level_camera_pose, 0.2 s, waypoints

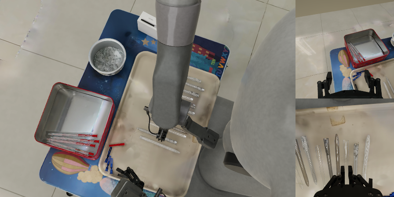R 52 1071 200, 1 100 0, -37 0 -93, 7. L -79 874 26, -72 55 42, 52 2 85, 70. Camera 1107, 0 96 26, 100 0 0
R513768300501600500463500407007 L480718257428555542552502585070

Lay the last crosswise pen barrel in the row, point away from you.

R512768301501600499463500407000
